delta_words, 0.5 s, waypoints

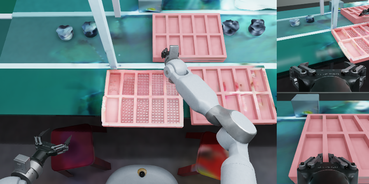R 145 973 640, 1 61 79, 100 1 -2, 15. L -363 864 148, 21 60 77, 96 3 -28, 102. Camera 1016, -2 93 36, 100 3 0

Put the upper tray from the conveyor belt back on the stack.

R left 2 up 12 near 1 tipnear 1 close 15
